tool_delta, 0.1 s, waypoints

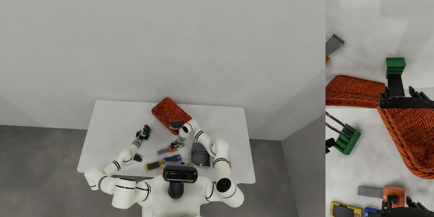R 72 1364 434, -23 97 -7, 93 24 28, 41. L -153 1317 525, 21 64 74, -96 -1 28, 53. Camera 1405, -1 87 48, 100 1 0

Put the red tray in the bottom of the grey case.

R501501487500501501501 L500500499500501500501
